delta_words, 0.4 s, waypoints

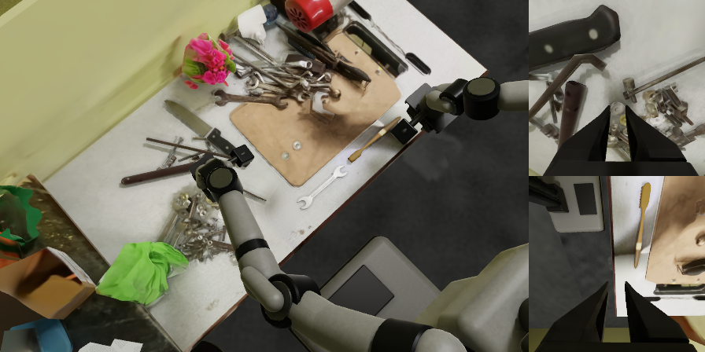R 363 1116 454, 0 100 0, -66 0 75, 24. L -124 1225 327, 0 100 0, 59 0 -81, 24. Camera 1238, 0 96 28, 100 0 0

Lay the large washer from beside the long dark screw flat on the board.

R right 0 open 1 L right 1 near 1 tipaway 0 close 7
